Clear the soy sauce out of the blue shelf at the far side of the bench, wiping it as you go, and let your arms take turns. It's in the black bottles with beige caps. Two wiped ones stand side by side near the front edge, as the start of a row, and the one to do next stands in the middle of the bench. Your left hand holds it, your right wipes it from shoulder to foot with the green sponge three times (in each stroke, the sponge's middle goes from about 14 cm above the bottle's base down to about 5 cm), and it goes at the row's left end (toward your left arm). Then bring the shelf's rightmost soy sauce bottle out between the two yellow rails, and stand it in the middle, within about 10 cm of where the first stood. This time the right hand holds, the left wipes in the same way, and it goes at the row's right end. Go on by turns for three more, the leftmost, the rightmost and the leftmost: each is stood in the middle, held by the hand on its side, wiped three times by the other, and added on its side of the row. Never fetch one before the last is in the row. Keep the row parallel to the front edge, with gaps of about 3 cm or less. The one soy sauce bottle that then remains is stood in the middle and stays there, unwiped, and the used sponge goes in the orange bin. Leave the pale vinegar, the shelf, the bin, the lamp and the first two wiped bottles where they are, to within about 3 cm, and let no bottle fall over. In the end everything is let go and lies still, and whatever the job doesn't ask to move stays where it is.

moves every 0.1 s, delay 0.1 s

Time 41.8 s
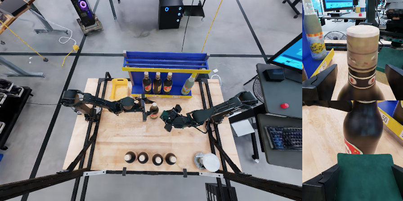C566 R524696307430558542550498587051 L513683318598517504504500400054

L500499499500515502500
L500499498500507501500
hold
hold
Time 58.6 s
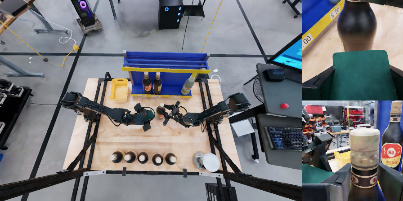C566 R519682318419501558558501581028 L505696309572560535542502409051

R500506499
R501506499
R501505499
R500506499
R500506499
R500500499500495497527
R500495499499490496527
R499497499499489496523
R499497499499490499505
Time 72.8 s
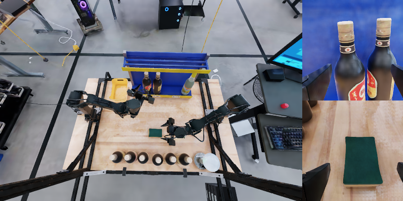C566 R521716282419558504504498600079 L495670351535505593593504465068

hold
R489506501 L500499510500494500488
R478514503500501500500 L500498522500489500488
R471517505 L501498530500487500493
R470519504 L502498532500488500500
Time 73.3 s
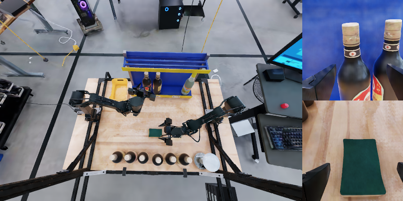C566 R516719282419558505505498600079 L495669356526505596596504473057

R473518503 L502499532500491500500
R477516502 L503499530500494500500
R481514501 L503499523
R483512501 L503499518
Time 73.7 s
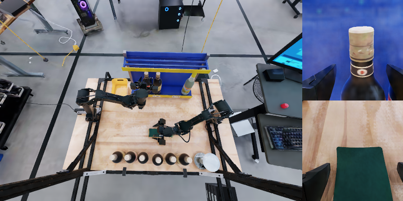C566 R507726284419559505505498600079 L496669368515505599599504485057

R490505500 L502500509
R497501500 L501500503
hold
hold
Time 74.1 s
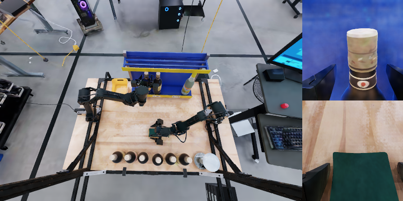C566 R503729284419559505505498600079 L497669372515505599599504485057

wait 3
R500500500500501500460 L500500500500500500460
R500499500500501500460 L500500500500500500460
R500500500500501500460 L500500500500500500460
R500500500499500500460 L500500500500500500473
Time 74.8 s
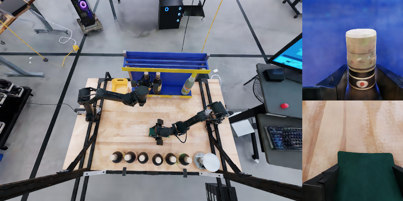C566 R503729284419559506506498600051 L497669372515505599599504485029

R505486503499501501460 L500487500500500500473
R512473505500503500460 L500474500500500500473
R528468515500509500490 L500468496500501500490
R541470524500514500490 L500463493
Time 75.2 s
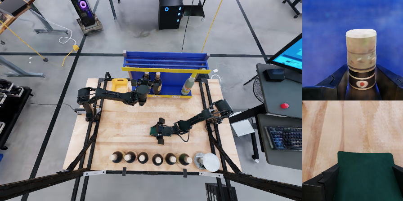C566 R505724285419558507507498600051 L497667372515507599599507485028

R543469532500518500490 L501475476501507498490
R538464535500520500490 L502487460500513498490
R526460535500520500490 L504495447500518498490
R516458534500519500490 L507498442500521499490
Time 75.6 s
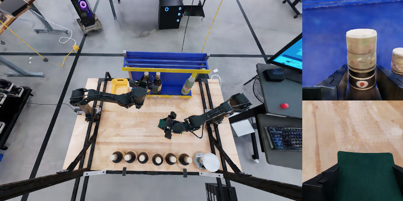C566 R522708297423558528533498594051 L498658360527506596596507473028

R507467526500515500490 L513506443500525498490
R503475518500511501490 L518511445501528498490
R501488508500505501490 L523516449501530498490
R500495503 L524518451501531498490
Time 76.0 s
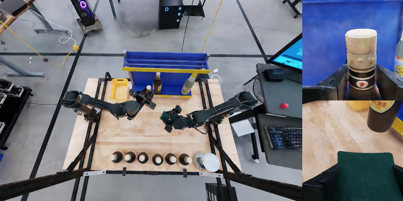C566 R525697306430558541549498587051 L502662340554506584584506445028

L522518456500529498490
L520519460500526498490
L513522475500516498490
L506523488500508498490
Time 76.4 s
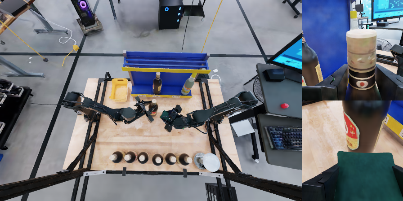C566 R525696307430557542551498586051 L511672321583507555555505417028

L502520496499503499490
L501517499
L501514500
L500513500499500500490
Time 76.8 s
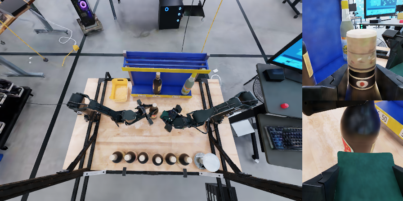C566 R525696307430557542551498586051 L512681318587507550549504413028

L500510499
L500507499
L500506500
L500506499
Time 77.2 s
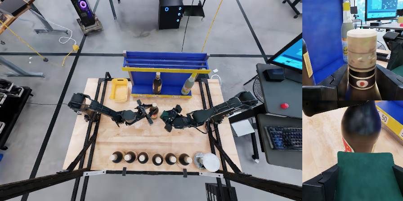C566 R525696307430557542551498586051 L512681319586505550550502413028

L500506500
L500506499
L500506500
L500505499
L500506500
L500502499500505502527
L500498499499509503527
L501499498499511503524
L501498499499510501505
L501500499499519503500
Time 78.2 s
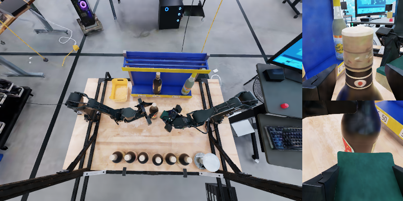C566 R525696307430557542551498586051 L513682318591509539539503408054

L501501498498528505500
L501501497499531506500
L500502496500529506500
L500500498500521504500
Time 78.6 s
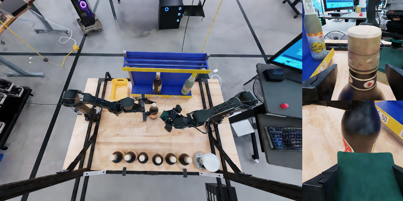C566 R525696307430557542551498586051 L513683318598517505505500400054

L500499498500515503500
L500500499500507502500
hold
hold
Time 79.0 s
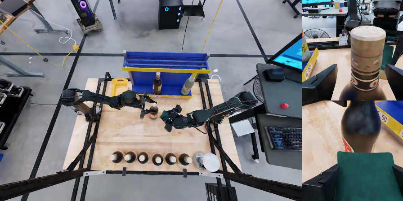C566 R525696307430557542551498586051 L513683317597521487487499401054

hold
hold
R493500504 L500500500500500500460
R487500509 L500499499500500499460
R484499512 L500500499500500500460
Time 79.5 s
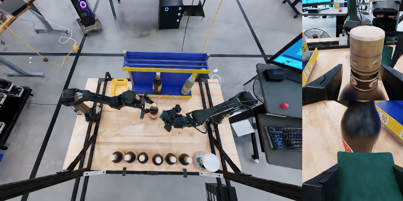C566 R523696308430557542551498586051 L513683317597521487487499401035

R484499511 L500501499500500500472
R488500508 L500502500500500500473
R491499505 L499504500500500500473
R496499502 L500503500
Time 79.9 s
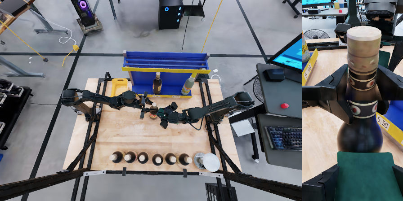C566 R518696312430558542551498586051 L513683317597520487487500401029

R498500501 L500502500
hold
L500502499
L500502499
L500502500
L500502500
L500502500
L500502499
R499508500 L500502499
R499516500 L500502499
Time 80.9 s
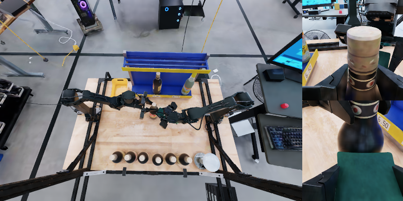C566 R518696312430558542550498586051 L513683317597519487487500401029

R499532501 L500503500
R498544502 L500503500
R498550503 L500502499
R498549502 L501503499
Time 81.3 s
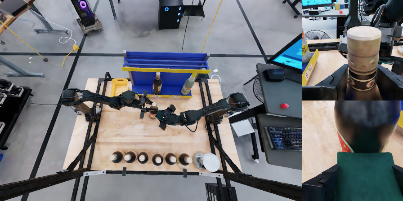C566 R517709312430557542550499587051 L513682317597519488487500401028

R499537502 L500503499
R499526501 L500502499
R506504497 L500502499
R514489493 L500502499
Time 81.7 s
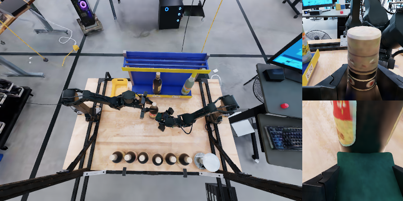C566 R517722312430558542550498587051 L513682317597519488488500401028

R513465494 L500502499
R508448496 L500503499
R500438501 L500503499
R495438503 L500503499
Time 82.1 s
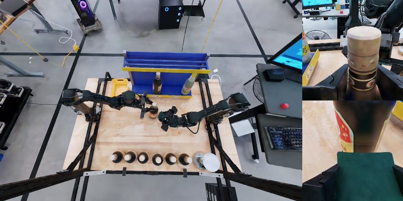C566 R521708310430558542550498586051 L513682317597519488488500401028

R491464506 L500502499
R490491507 L500503499
R493512504 L500503499
R497517501 L500503499
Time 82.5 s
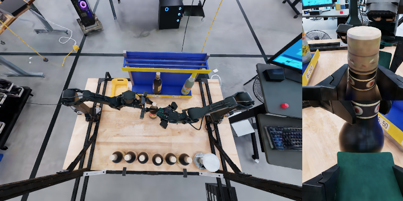C566 R518696312430558542551498586051 L513682317597519488488500401028

R498532501 L500502499
R498544502 L500502499
R498549502 L500503499
R499549502 L500503499
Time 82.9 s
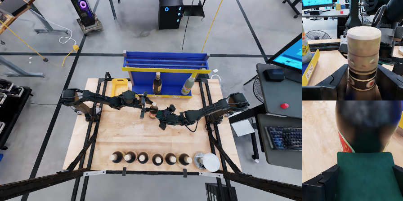C566 R517707312429557542550499587051 L513682317597519488488500401028

R499538502 L500503499
R499526502 L500502499
R506504497 L500503499
R514489492 L500503499
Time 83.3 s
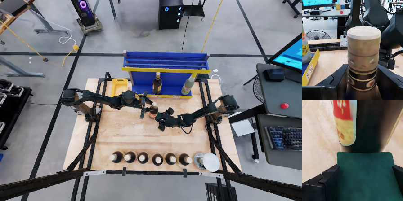C566 R517722312430558542550498587051 L513682317597519488488500401028

R513464492 L500503499
R508448496 L500502499
R500438502 L500502499
R495438504 L500502499
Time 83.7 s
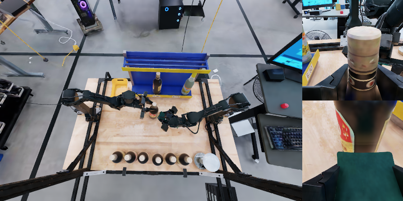C566 R521708310430558542550498586051 L513682317597519488488500401028

R491464506 L500503499
R490491506 L499503499
R493512504 L499503499
R496517501 L500503499
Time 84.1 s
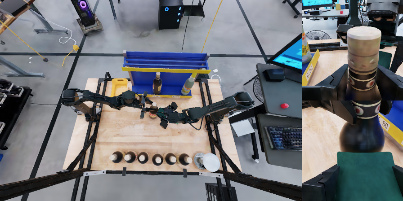C566 R518696312430557542550498586051 L513682317597519488488500401028

R498532501 L500502499
R498544502 L500502499
R498550502 L500503499
R498548502 L500503498
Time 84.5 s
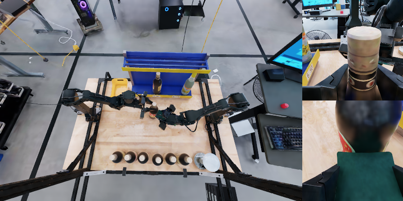C566 R517710312430558542550498587051 L513682318597519488488500401028

R499537502 L500502498
R499526502 L500502499
R499512501 L500503499
R500505501 L500503499
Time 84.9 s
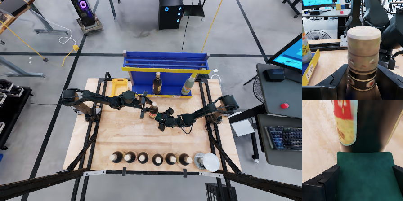C566 R516723312430558542550498587051 L513682318597519488488500401028

L500502499
L500503498
L500503499
L500503498
L500503499
L500503498
R508499494500499499490 L495491494
R516498487 L490480491
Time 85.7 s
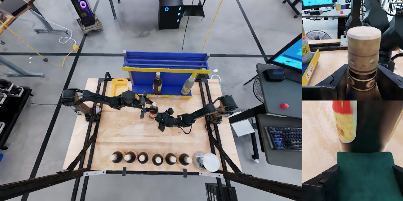C566 R517724312430558542550498587051 L513682317597520488488500401028

R508499477500493500490 L479474482500503500490
R495500470500488501490 L471469477500505499490
R483500466500484501490 L460476469500508497490
R479501463499482500490 L452487465500510498490
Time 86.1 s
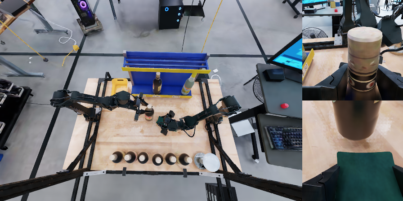C566 R518723303426558534540498592051 L503675310596523484483499401028

R476502463500481500490 L448494463499512498490
R476501462500481500490 L448493463499512498490
R479504465500483500490 L448492463500512497490
R481507469500485500490 L449493463500512498490
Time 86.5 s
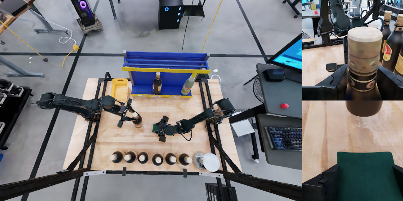C566 R509724289420558514516499599051 L482673295592522468468498405028

R489513482500491500490 L450494461500512498490
R495515492500496500490 L451494459499513498490
R499510498 L453495458499514497490
R500503499 L454495456499514497490
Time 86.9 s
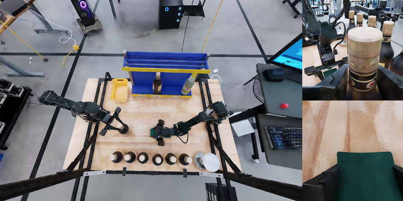C566 R504729282419558504504498600051 L462672279585521452451499413028

L456497453499515498490
L459496452498515498490
L462498451498515498490
L463498450498515498490
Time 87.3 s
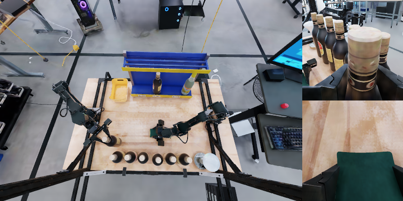C566 R504729282419558504504498600051 L446673262575520437436501423028

L471500456498513499490
L477502462498511499490
L491508474498506499490
L501512482498503499490
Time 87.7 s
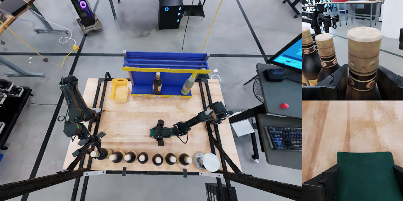C566 R505730282419558504504498600051 L433675244562519424422502437028

L505514491499500500490
L503514495
L501512497500500500490
L500512499
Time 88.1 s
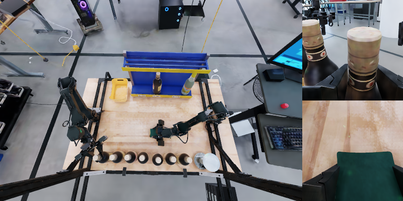C566 R505730282419558504504498600051 L433682240561519423421502439028

L499509500
L499507500
L499505500
L499504500
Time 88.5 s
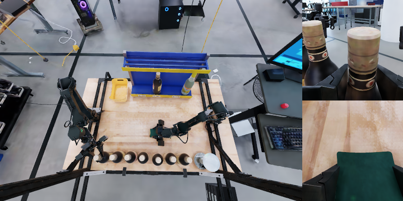C566 R505730282419558504504498600051 L434682240562515423422501438028

L499504500
L499505499
L499505500
L499504500
R500500500500500500518 L499501501502501501540
R501498500500500500518 L498499502502501501540
R507486501500500500515 L490499512501501501540
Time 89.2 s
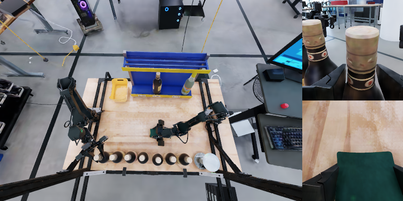C566 R505730282419558504504498600059 L434683240561518423421501438043

R513475501 L482497521499500500526
R516461514500508504500 L480500531501499501512
R517452528501516507500 L481501537503498502505
R513447543502523511500 L505504536508493506500
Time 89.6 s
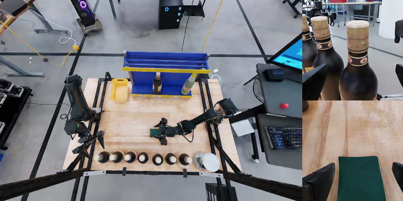C566 R509718285417556509510498599067 L427682249561519423421501438079

R510447550503527513500 L528509532512489510500
R509448554505529514500 L547510530514485515500
R510449556507529513500 L555512529515484518500
R509452558508529513500 L560513528515483520500
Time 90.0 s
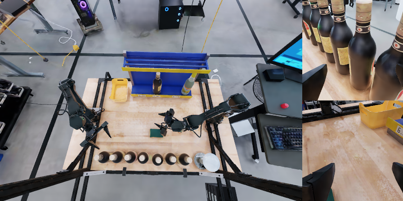C566 R514697304419539543546498589067 L440684263568539439433500426080

R508455561509529512500 L560514527514483520500
R508459563510530511500 L560516525513483521500
R508463563511529510500 L560518523512483522500
R506470557510526508500 L561521519510483523500
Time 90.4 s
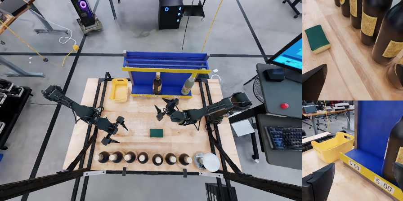C566 R517679329438519576577498563067 L465691273563570466453500412080

R505476550509522506500 L561524517509482524500
R503484535507516503500 L560526515507482524500
R502489525505511502500 L559527513506482524500
R501495512502505501500 L553524510504484522500
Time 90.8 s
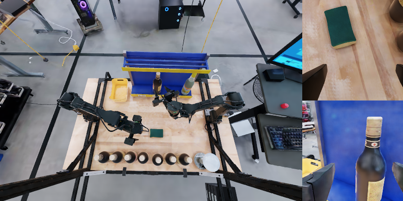C566 R518671347461505592592498540067 L489702279542590490476500403080

R501498504 L547520509503486520500
L533515507502490515500
L522511505501493510500
L510505501500497505500
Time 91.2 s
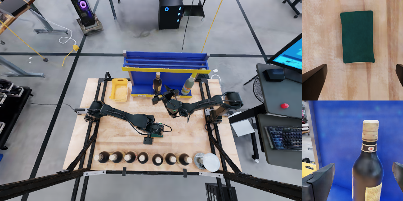C566 R518670348463504593593498537067 L506710283519598500493502400080

L503503500
hold
hold
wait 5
R499499511500505500489 L507513499
